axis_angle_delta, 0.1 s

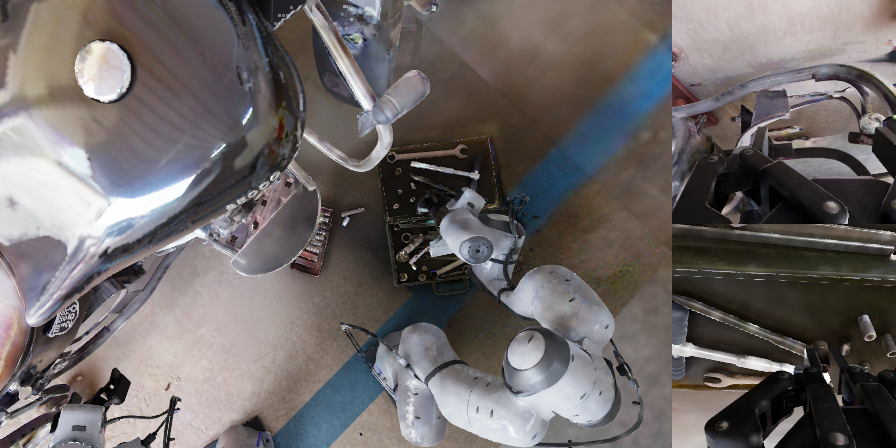R 354 -557 56, 47 -16 -87, 33 95 0, 16. L 348 323 367, 47 1 -88, -2 100 0, 88. Camera 314 -201 1399, 8 -6 -100, -50 -87 1

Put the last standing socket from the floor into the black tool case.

right position: -1.1 -0.2 -1.0; rotation: 0.20 0.21 -0.96 0.9; gripper: 0.0
left gripper: 8.9
